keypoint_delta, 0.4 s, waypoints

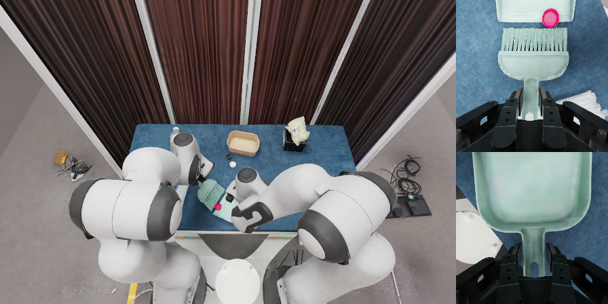R 93 1109 386, 8 99 -7, 55 1 84, 33. L -135 1052 524, 6 100 2, -50 5 -86, 21. Camera 1165, 0 84 54, 100 0 0

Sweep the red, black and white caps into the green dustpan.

R500501500517500528481499472 L498498493514498524493499488
